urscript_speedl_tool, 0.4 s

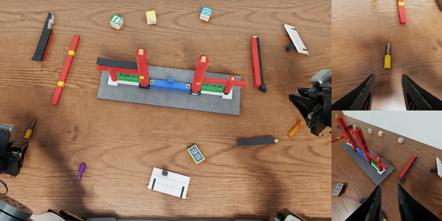R 316 664 275, -55 50 67, 77 0 63, 25. L -394 841 199, 16 71 69, 97 1 -23, 44. Camera 885, 1 94 33, 100 -1 0

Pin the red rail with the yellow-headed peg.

speedl(in_tool([0.000, 0.000, 0.000, 0.00, 0.00, 0.00]), a=5) # right
rq_move(183) # right
speedl(in_tool([-0.005, -0.006, 0.045, -0.06, -0.01, 0.03]), a=5) # left
rq_move(133) # left
